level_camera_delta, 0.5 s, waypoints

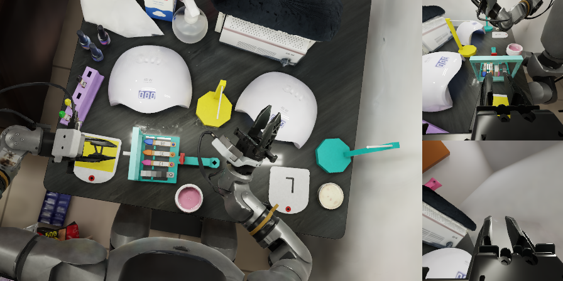R 191 655 139, 37 -53 77, 43 -64 -64, 24. L -126 753 73, 93 37 -7, -7 0 -100, 18. Camera 859, 11 99 13, 99 -11 0

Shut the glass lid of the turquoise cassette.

R547508498503517531501 L500500500500500500501
